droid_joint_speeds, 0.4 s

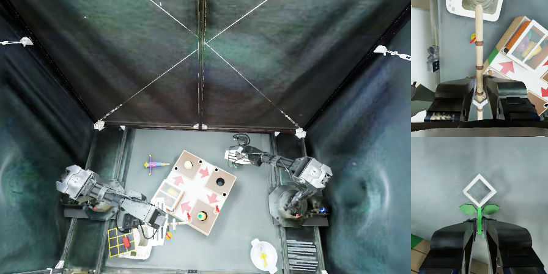R joints -39 5 35 -2 41 60, 214 -197 40, 12 10 -99, -11 -99 -11, 4. L joints -21 6 -23 -1 106 152, -137 109 310, -1 -1 -100, 99 10 -1, 5. Camera -220 -21 1244, 43 -1 -90, 3 -100 3

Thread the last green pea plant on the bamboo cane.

[0.28, -0.25, 0.21, -0.44, -1.10, -0.43, 1.00, 0.32, -0.33, 0.33, -0.06, -0.32, -1.60, 1.00]
